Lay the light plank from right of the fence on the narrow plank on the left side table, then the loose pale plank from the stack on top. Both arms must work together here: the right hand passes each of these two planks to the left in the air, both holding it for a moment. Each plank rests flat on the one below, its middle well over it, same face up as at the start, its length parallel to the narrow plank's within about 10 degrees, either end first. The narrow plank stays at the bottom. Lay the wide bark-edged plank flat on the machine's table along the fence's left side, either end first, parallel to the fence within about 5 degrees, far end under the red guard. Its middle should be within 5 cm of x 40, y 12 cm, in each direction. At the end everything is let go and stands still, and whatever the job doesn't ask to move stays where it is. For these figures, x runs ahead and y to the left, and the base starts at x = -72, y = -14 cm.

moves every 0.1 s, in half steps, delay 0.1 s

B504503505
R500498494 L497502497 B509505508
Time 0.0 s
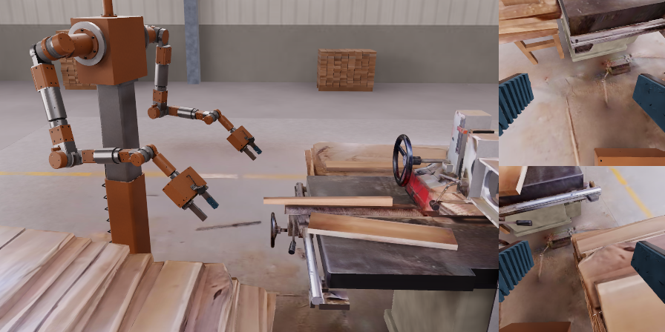C520 R468673603570568476466502406088e341635641 L512687796570568478470501405088e387638841 E500548

R500500494 L497502497 B513508511
R500500494 B515510514
R500500494 L497500497 B516510515
R501500496 B516510515
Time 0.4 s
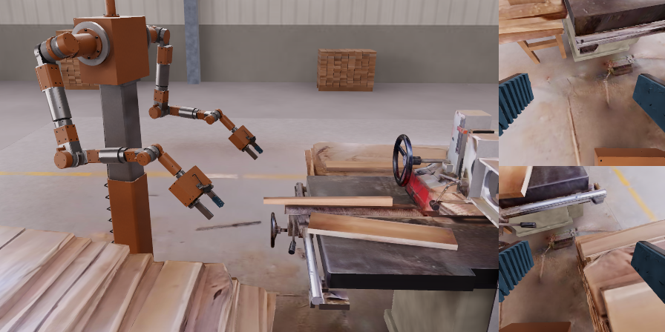C520 R472673606570568478468502405088e345635642 L513687799570569480471501404088e388638842 E500548

B516510515
B516511515
B516511515
B517511515
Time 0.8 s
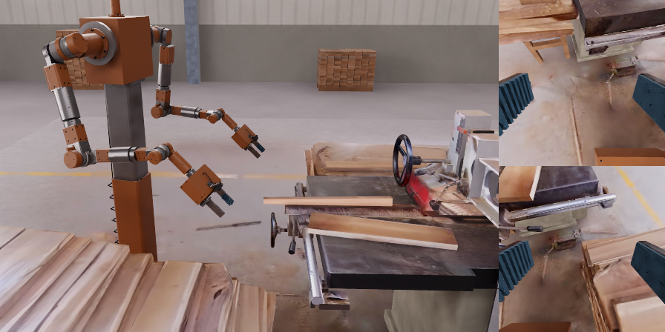C520 R482673611571568480471502404088e354635643 L517687806570569482475501403088e390638844 E500548

B517510515
B517510515
B516510515
B516510515
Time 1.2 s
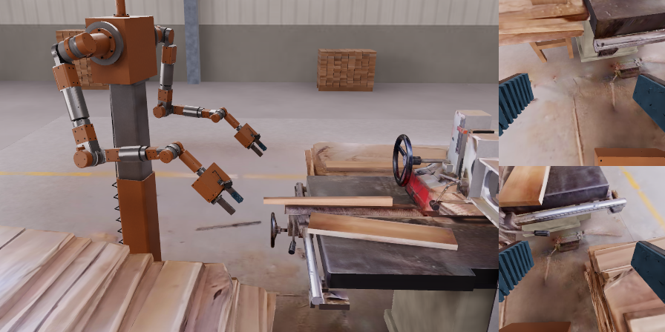C520 R490673616571568482474502404088e361635644 L520687811571569484477501403088e391638846 E500548

B516511515
B516511515
B516511515
B516510515
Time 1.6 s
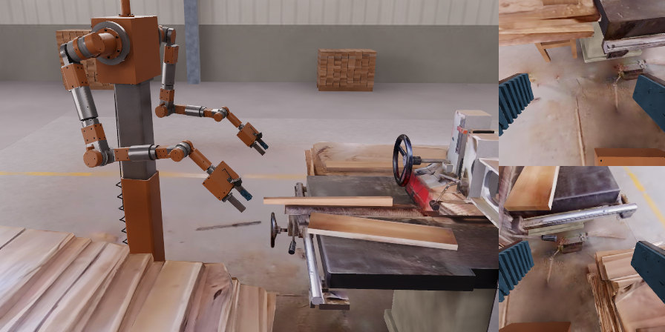C520 R499673622572568484477502403088e369635646 L523687818571569486480501402088e393638849 E500548

B516510515
B517510515
B517510515
B517510515
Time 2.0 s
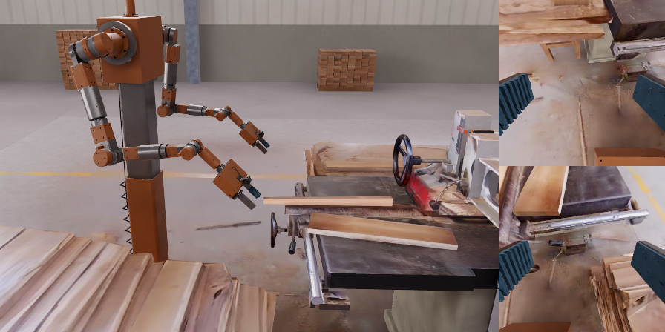C520 R508673627572568486480502402088e377635647 L525687824572569488483501401088e395638851 E500548

B516510515
B516510515
B516511515
B516511515
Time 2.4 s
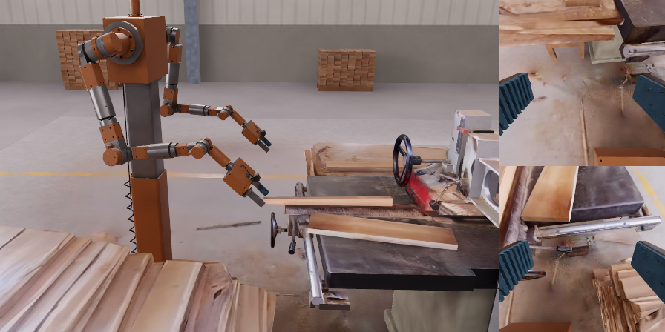C520 R515673632573568488482502402088e384635649 L528687830572569490486501401088e397638854 E500548

B517511515
B517510515
B517510515
B516510515
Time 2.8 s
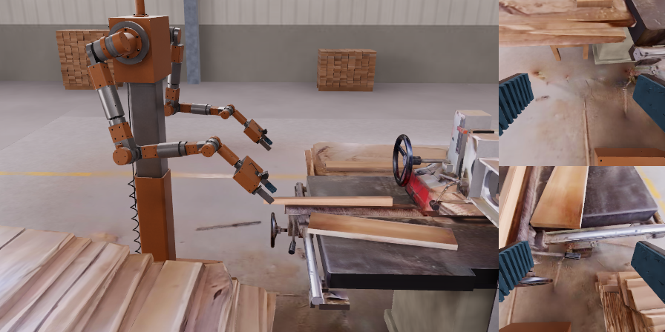C520 R524673639573568490485502401088e392635652 L530687837572569492489501401088e399638856 E500548

B516510515
B516510515
B516510515
B517510515
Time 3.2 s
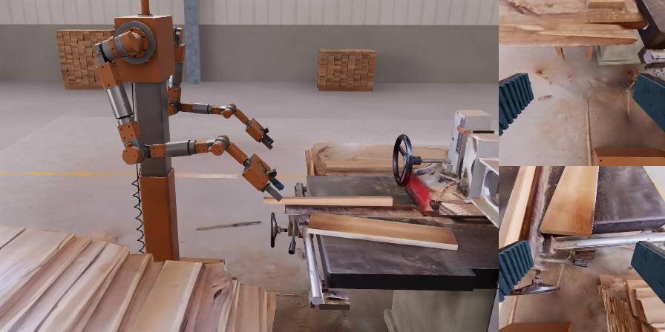C520 R531673644573568492488502401088e399635654 L532687843573569494491501400088e400638859 E500548

B517510515
B517510515
B516510515
B516510515
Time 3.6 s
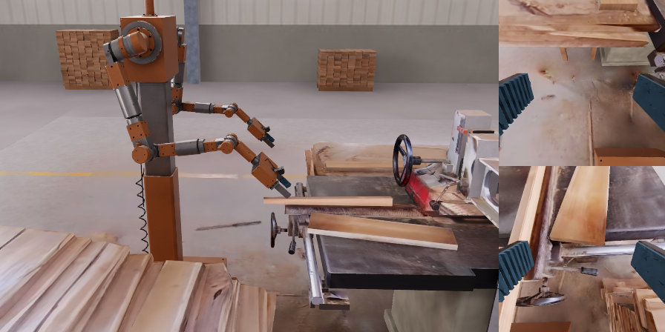C520 R539673651573568494491502400088e406635656 L534687849573569496494501400088e402638861 E500548

B516510515
B516510515
B517511515
B517511514
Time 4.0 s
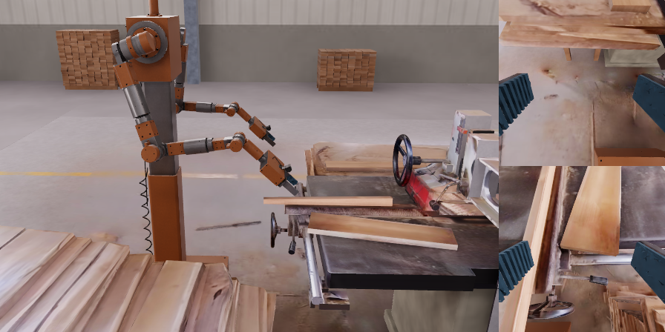C520 R547673658574568497494502400088e415635660 L536687856573569499497501400088e403638864 E500548

B517510515
B517510515
B512507511
B508505507
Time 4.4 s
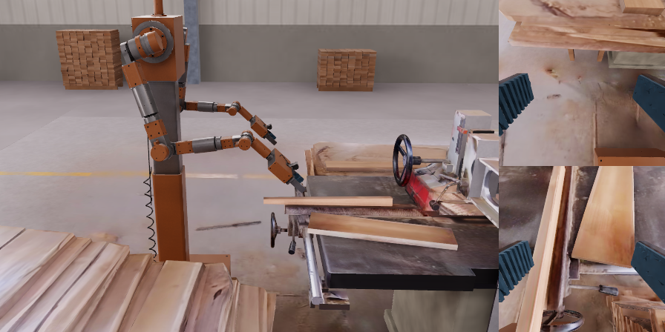C520 R553673664574568499496502400088e421635662 L537687862573569500500501400088e405638866 E500548

hold
hold
hold
hold
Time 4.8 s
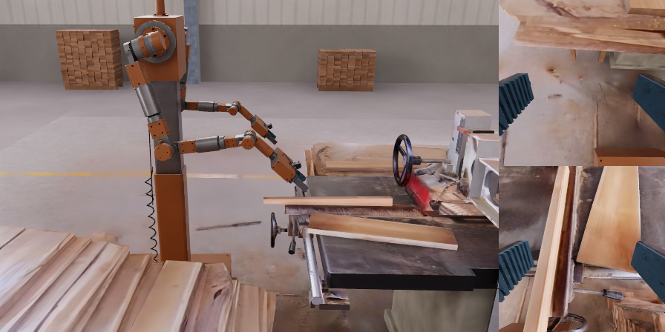C520 R556673667574568499498502400088e424635664 L538687865573569501501501400088e405638868 E500548

hold
R500496500502502500500e500500502
R502484498510508498500e500500504
R504472494520516496500e500502508
R504460490528524494500e500502512
R504448488534530492500e500502516
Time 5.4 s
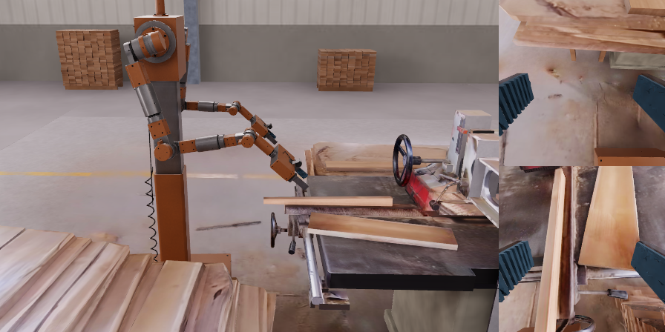C520 R557669666575566500489512401088e424635665 L538687865573569501501501400088e405638868 E500548

R502440482540534490500e500502520
R500434476546538488500e500502522
R496434472550542490500e500502522
R490434470552542491500e502502522
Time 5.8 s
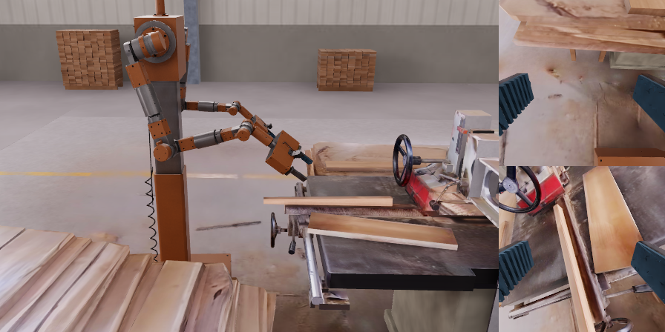C520 R557655661579561499465545418088e424636669 L538687865573569501501501400088e405638868 E500548

R488432466552542489500e500502524
R484436462552540489500e500500524
R480442462550538488500e498500522
R476450462546536490500e498500520
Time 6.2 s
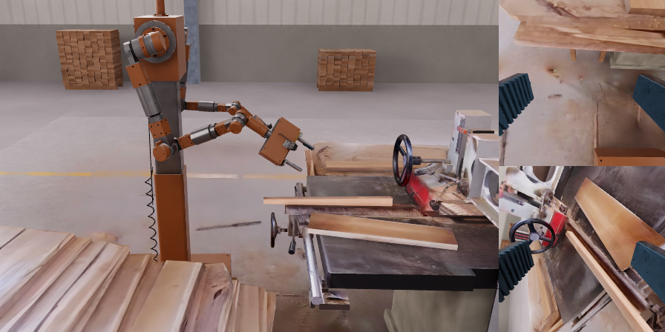C520 R555641653583555497449575457088e425636674 L538687865573569501501501400088e405638868 E500548

R476456466542532490500e498500520
R476462470536528492500e498500518
R480472476530524494500e498500514
R486478482522518494500e498500510
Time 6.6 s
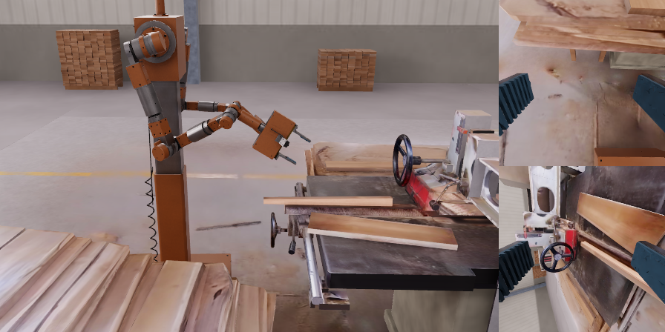C520 R550632646586551493449586494088e424636677 L538687865573569501501501400088e405638868 E500548

R490490490512508496500e498500506
R496496496e498500502
hold
hold
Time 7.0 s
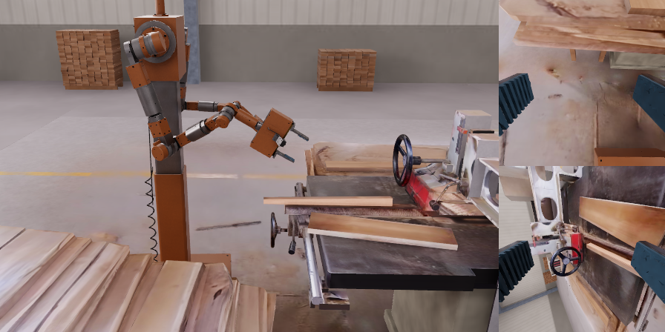C520 R548630644586550492450587504088e424636679 L538687865573569501501501400088e405638868 E500548

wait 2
R500514500e502514502 L500514500e500514500
R500528500e500528502 L500528500e500528500
R500536500e500536500 L500536500e500536500
R500536500e500536500 L500536500e500536500
R500536500e500536500 L500536500e500536500
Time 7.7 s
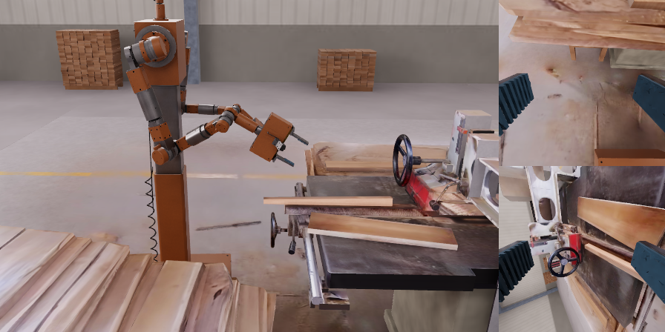C520 R548635644586550492451587504088e424641679 L538692865573568501501501400088e405643868 E500548

R500536500e500536500 L500536500e500536500
R500536500e500536500 L500536500e500536500
R500536500e500534500 L500534500e500534500
R500536500e500534500 L500534500e500534500
